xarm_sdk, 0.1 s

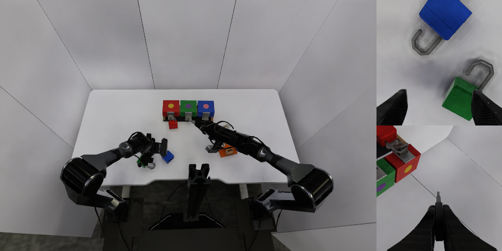R 300 -35 257, 59 73 -35, -32 61 73, 7. L 239 189 92, 23 1 -97, -97 7 -23, 65. Camera -140 27 1003, 50 -2 -86, -1 -100 2
right.set_servo_cartesian([299.5, -35.4, 257.1, 115.5, 36.4, 156.7])
right.set_gripper_position(57)
left.set_servo_cartesian([239.0, 188.6, 92.2, -166.9, 1.7, -93.7])
left.set_gripper_position(548)

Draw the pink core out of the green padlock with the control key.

right.set_servo_cartesian([299.7, -35.3, 257.0, 115.4, 36.4, 156.7])
right.set_gripper_position(0)
left.set_servo_cartesian([211.2, 208.3, 95.6, -177.1, 17.4, -112.9])
left.set_gripper_position(556)
